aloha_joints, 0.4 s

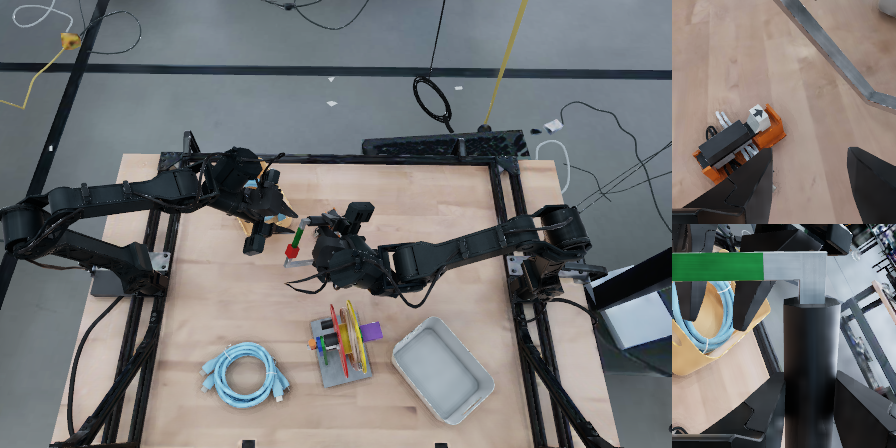R joints 9 107 78 -4 57 -23, 70 30 237, 76 57 -30, 56 -36 75, 20. L joints 24 73 49 -19 22 25, 87 104 191, -6 -77 -64, -99 14 -8, 33. Camera -301 6 1029, 42 0 -91, 1 -100 0
[0.426, 1.282, 0.862, -0.332, 0.377, 0.442, 0.42, 0.164, 1.865, 1.353, -0.074, 0.999, -0.397, 0.25]

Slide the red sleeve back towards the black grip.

[-0.191, 1.073, 0.838, -0.386, -0.545, -0.301, 0.43, 0.125, 1.733, 0.995, 0.751, 0.899, -1.162, 0.00]
